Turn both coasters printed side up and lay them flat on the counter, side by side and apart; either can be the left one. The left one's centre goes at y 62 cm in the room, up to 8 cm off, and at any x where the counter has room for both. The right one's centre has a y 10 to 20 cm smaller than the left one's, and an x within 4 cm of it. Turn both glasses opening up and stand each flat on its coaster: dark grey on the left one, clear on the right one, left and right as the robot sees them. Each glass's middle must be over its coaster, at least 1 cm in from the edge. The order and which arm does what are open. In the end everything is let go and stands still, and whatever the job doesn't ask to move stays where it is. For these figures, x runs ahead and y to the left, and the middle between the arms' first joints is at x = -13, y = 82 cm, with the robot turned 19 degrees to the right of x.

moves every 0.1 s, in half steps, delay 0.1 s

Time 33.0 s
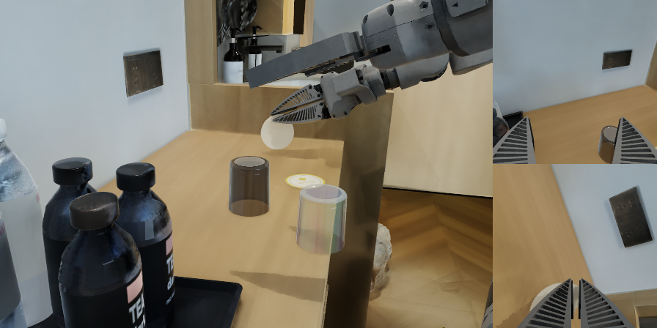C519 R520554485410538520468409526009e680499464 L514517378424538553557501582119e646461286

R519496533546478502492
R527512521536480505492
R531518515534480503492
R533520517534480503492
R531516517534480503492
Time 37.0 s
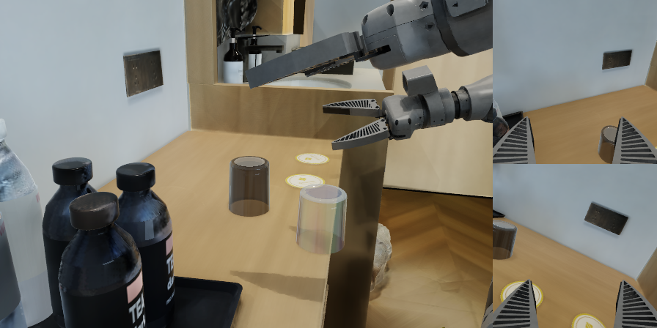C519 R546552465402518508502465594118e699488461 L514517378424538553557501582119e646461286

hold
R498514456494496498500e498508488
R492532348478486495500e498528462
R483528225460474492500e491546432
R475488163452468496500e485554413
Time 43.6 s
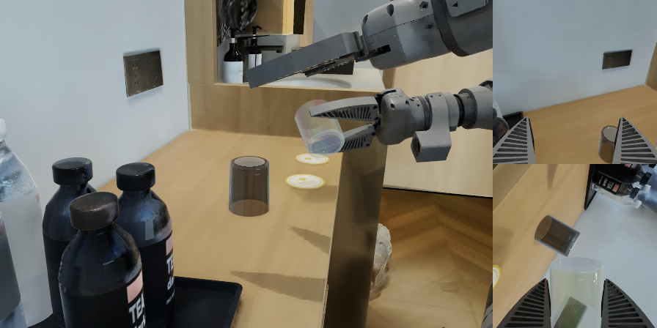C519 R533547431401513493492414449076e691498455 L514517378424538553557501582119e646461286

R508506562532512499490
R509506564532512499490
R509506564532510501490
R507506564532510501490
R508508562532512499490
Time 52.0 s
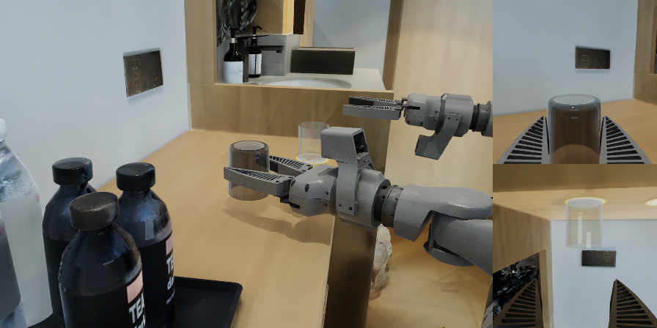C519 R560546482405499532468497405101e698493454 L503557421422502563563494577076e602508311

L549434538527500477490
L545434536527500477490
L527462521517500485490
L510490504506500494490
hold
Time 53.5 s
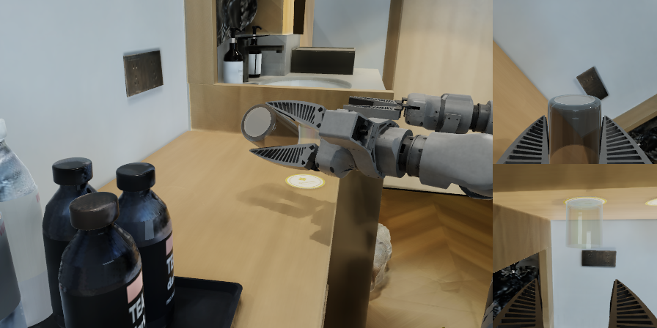C519 R560546482405499532468497405101e698493454 L511545428422503563519406528076e615504311

L506494506587500431490
L506492508587500431490
L508490510587502431490
L508490508587502433490
L521496523560506450490
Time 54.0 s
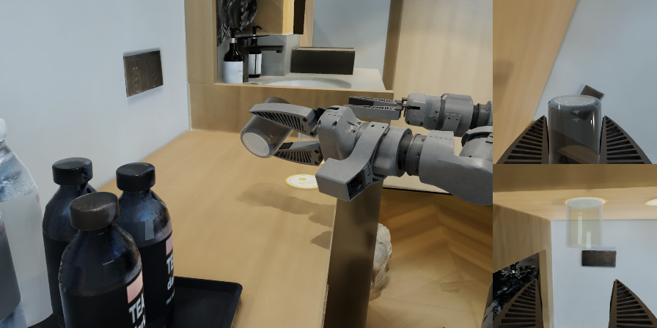C519 R560546482405499532468497405101e698493454 L511544428422502563464416459076e618503311

L535500537535510469490
L538504542527512475490
L538504542527512475490
L534502541529512477490e482508503
L534502543529512477490e478510503
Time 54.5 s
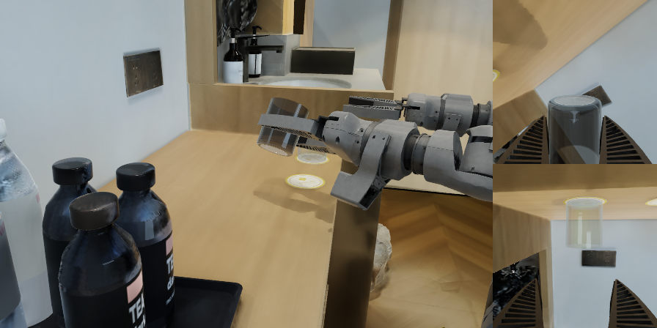C519 R560546482405499532468497405101e698493454 L519546436428503570438452438076e618504313

L534506543527512477490
L534506541527512477490
L534512541529512477490
L534516541529512477490
L532524539525510481490
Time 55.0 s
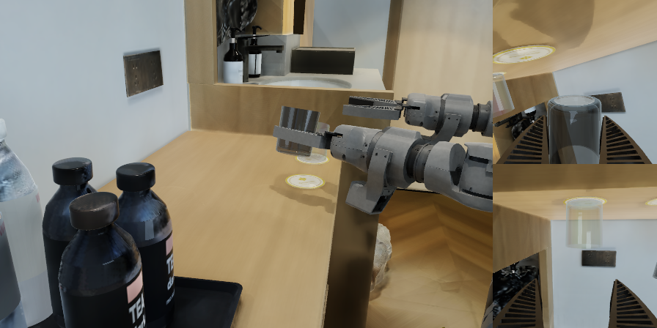C519 R560546482405499532468497405101e698493454 L527551444435501576425483437076e613507316

L529528535521508483490
L519532527516506489490
L509528520512506494490
L503520514508504496490
L502504510e495504522
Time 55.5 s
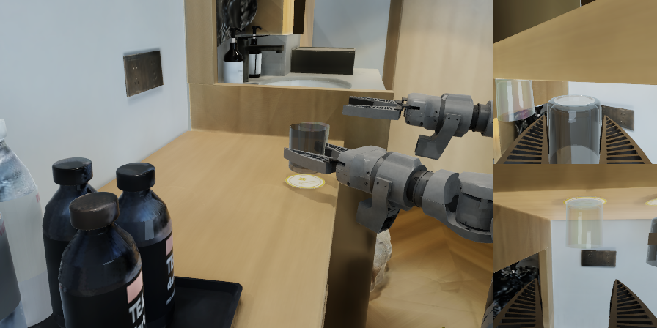C519 R560546482405499532468497405101e698493454 L531561449439499579421499439076e605510323

L502504508e499502520
L502506506
L502508506
L498504502504500500490
L498502504
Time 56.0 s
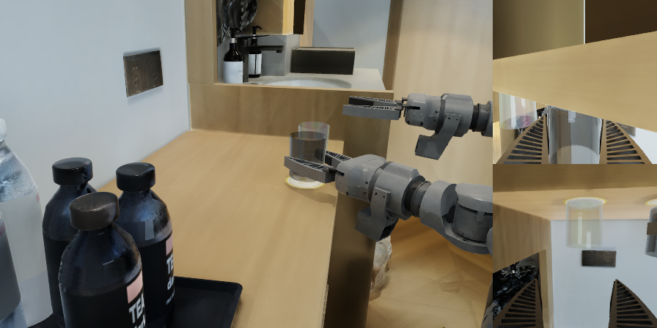C519 R560546482405499532468497405101e698493454 L532564450439499580420500439076e603511326

L496500502
L496500502
L496500502
L498498502
L498496502
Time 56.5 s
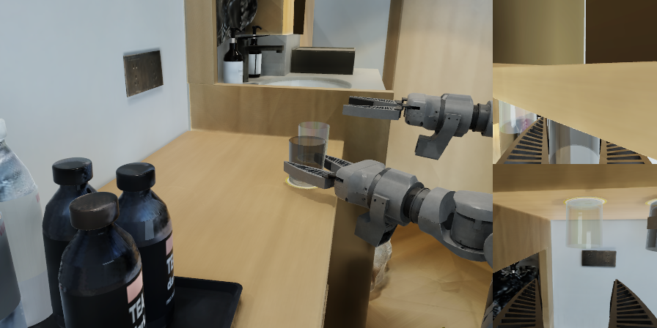C519 R560546482405499532468497405101e698493454 L532566450439498579421501439076e600512329

L500496502e508500506
L500496502e508500506
L502494504
L504496504
L502496500
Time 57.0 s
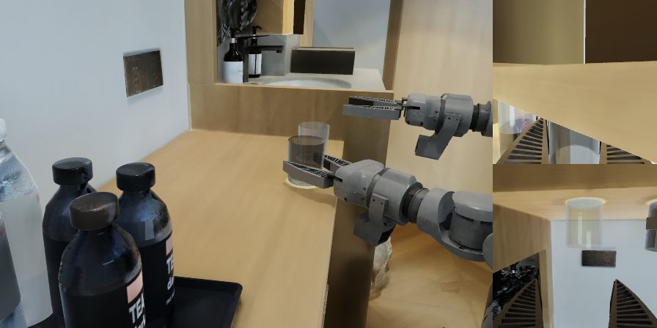C519 R560546482405499532468497405101e698493454 L531566450439498579421500439076e601512329

L502496500500500500527
L500496500500500500527
L519474473500500500520
L540446446
L547436426
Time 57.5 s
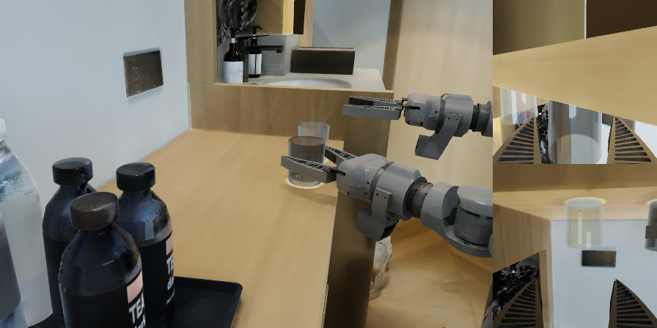C519 R560546482405499532468497405101e698493454 L533561448440496580420500440101e606510325

L545436424
L541434424
L539432423
L524462451
L511494478
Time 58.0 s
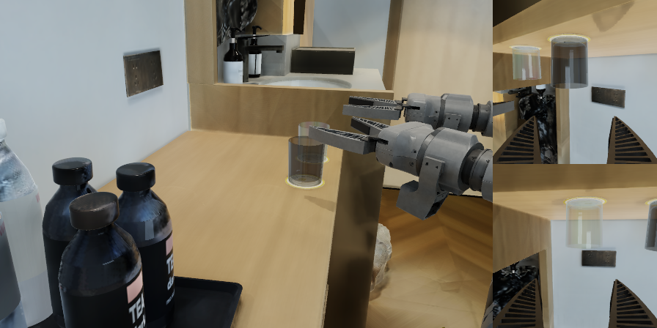C519 R560546482405499532468497405101e698493454 L543542430439497579421500439101e626498307

L500504494
hold
hold
hold
hold
hold
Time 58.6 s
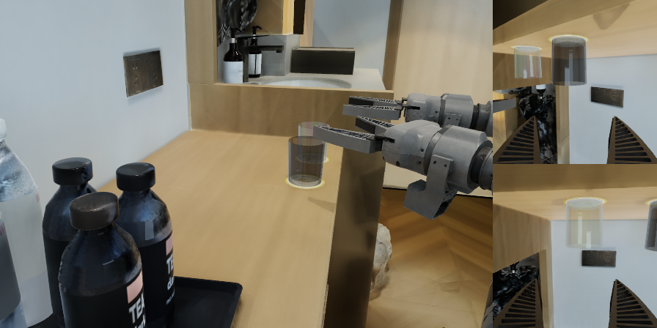C519 R560546482405499532468497405101e698493454 L543543430439497579421500439101e627497306

hold
hold
hold
hold
hold
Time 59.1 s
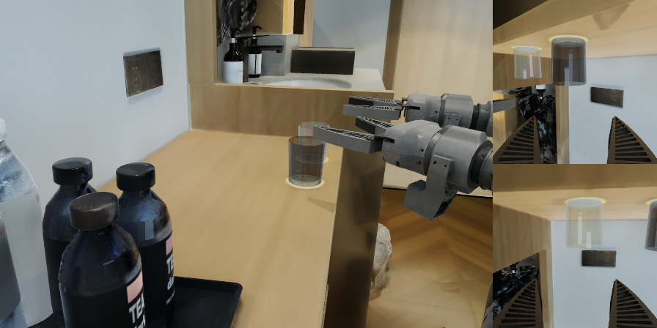C519 R560546482405499532468497405101e698493454 L543543429439498579421500439101e627497306

hold
hold
hold
hold
hold
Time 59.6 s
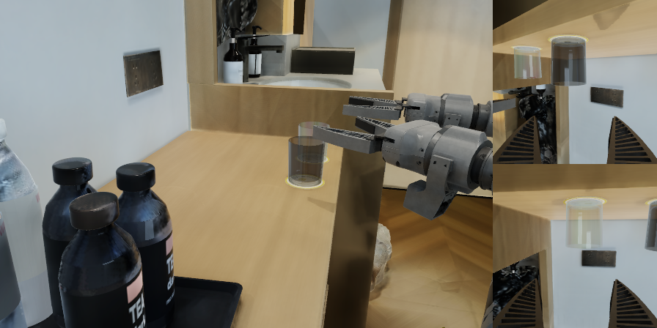C519 R560546482405499532468497405101e698493454 L543543429439498579421500439101e627497306

done
